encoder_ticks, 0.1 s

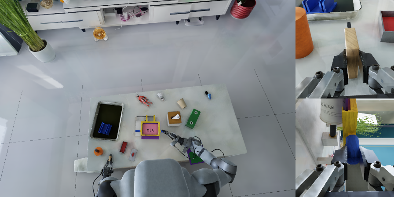R joints -52 49 -31 57 -71 20 61, 389 -114 98, 55 84 1, -1 0 100, 18. L joints 112 -72 -37 -82 -20 -34 16, 200 343 32, 90 -9 -43, -10 -99 0, 14. Camera 69 29 1474, 42 -2 -91, -7 -100 -1
1453,2600,1694,2701,1239,2281,2738,18,3324,1231,1632,1118,1815,1662,2225,14

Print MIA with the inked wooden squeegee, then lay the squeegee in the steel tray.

1453,2599,1694,2701,1241,2280,2734,0,3375,1240,1613,1037,1807,1694,2216,0
